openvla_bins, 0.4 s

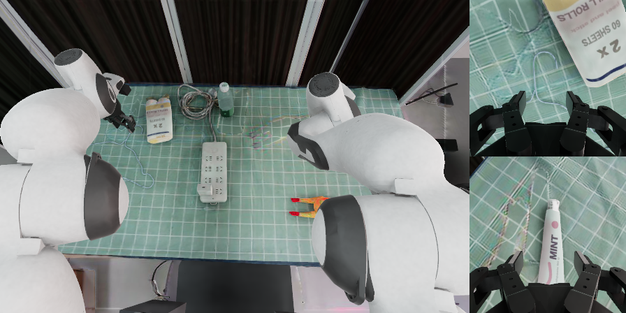R 316 -109 912, 32 19 93, 54 76 -35, 65. L -399 -107 926, 2 42 91, 93 31 -17, 52. Camera 884, -2 -41 -91

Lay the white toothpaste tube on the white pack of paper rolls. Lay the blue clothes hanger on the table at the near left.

132 131 138 128 128 129 195 127 132 138 128 129 128 157
